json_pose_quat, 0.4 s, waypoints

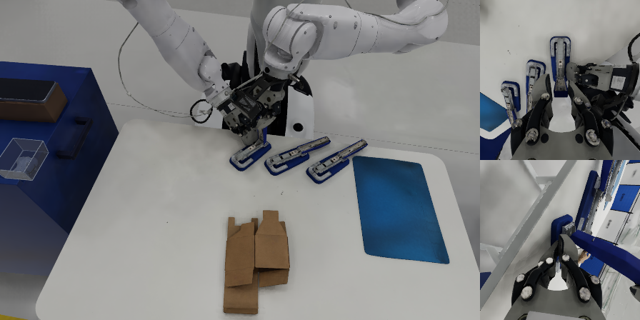R 333 -77 17, 49 63 -60, 37 47 80, 0. L 358 -66 128, 22 -21 -95, -68 -73 0, 26. Camera 926 -90 729, -59 -2 -81, -7 100 3
{"right": {"position": [0.333, -0.077, 0.017], "rotation": [0.145, 0.293, 0.845, 0.424], "gripper": 0.000}, "left": {"position": [0.358, -0.066, 0.128], "rotation": [0.059, 0.919, -0.363, 0.144], "gripper": 0.026}}

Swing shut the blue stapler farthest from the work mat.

{"right": {"position": [0.330, -0.079, 0.013], "rotation": [0.142, 0.291, 0.849, 0.417]}, "left": {"position": [0.385, -0.090, 0.110], "rotation": [0.052, 0.921, -0.362, 0.136], "gripper": 0.018}}
